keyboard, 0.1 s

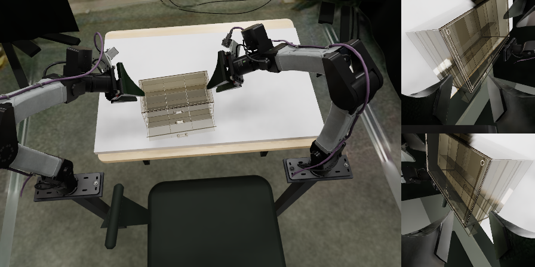R 38 805 579, -85 52 2, 50 80 33, 56. L -214 794 539, 79 52 33, 60 -78 -20, 55. Camera 921, -1 89 45, 100 1 0

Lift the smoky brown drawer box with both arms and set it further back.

R> a2 f1 w1 x1 L> d2 f1 x1
